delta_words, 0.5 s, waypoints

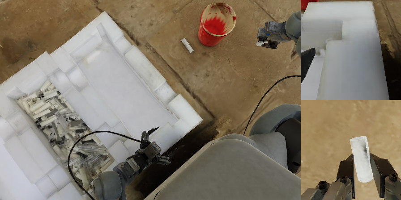R 517 1240 540, -6 98 19, 17 -18 97, 20. L 68 1097 98, 68 46 57, 64 0 -76, 101. Camera 1331, 0 98 22, 100 0 0

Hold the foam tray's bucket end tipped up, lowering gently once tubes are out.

R left 21 up 21 away 7 tipaway 0 close 20 L down 4 away 3 tipnear 2 cw 1 tipleft 3
